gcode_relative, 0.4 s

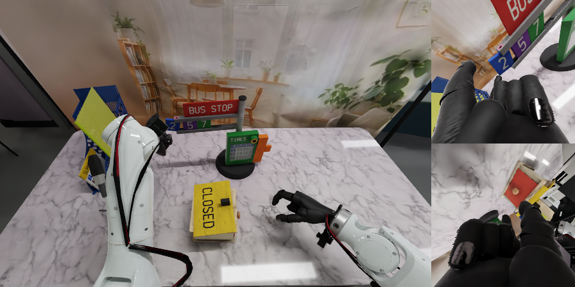R 339 -207 125, -3 97 -24, -98 2 17, 38, tips 12 -113 201, 16 -163 199, -3 -121 122, 12 -123 89, 27 -118 103. L 578 165 278, 100 -5 3, 3 -8 -100, 58, tips -30 98 222, -30 167 205, -22 118 121, -8 119 114, 8 117 107. Camera 90 -12 704, 68 0 -73, 0 -100 0

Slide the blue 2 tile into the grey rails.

T1 G91 G1 X0.0 Y0.0 Z0.0 A0.0 B0.0 C0.0 S40.3
T2 G91 G1 X2.7 Y-19.9 Z11.4 A-0.9 B-0.1 C-1.5 S60.9
T2 M100 (index) -0.9 1.0 0.3
